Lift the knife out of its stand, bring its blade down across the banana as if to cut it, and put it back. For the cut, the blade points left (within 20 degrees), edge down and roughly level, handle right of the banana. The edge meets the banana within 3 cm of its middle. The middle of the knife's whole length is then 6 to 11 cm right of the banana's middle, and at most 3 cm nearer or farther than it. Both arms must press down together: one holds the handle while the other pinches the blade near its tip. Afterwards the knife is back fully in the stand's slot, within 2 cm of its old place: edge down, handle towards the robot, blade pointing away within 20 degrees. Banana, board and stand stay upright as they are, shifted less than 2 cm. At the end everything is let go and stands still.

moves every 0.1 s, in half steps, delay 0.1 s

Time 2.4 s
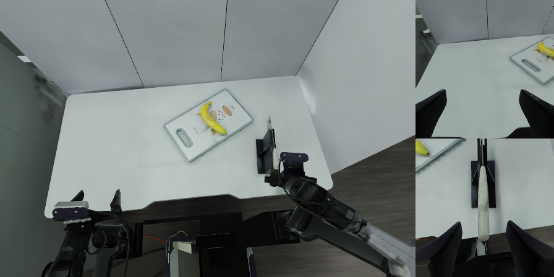C566 R559681296503589546600499496057 L415663280492549587599510504099

hold
R498510504500500504500
R497520508501500508500
R495532510501500512500
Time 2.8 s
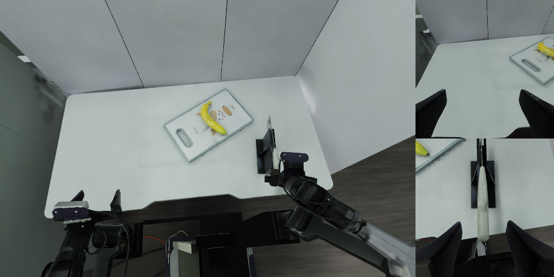C566 R560682297503588546600500494057 L415663280492549587599510504099

R491540509499498514500
R490538507501496514500
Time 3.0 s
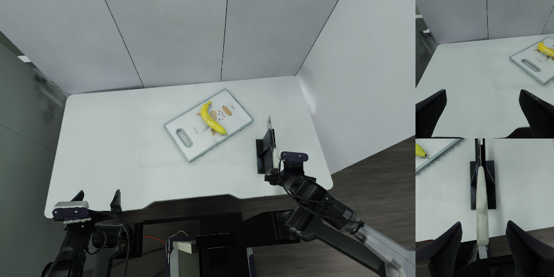C566 R560684298501589546600502494057 L415663280492549587599510504099

R490536507501496512500
R492532505501496510500
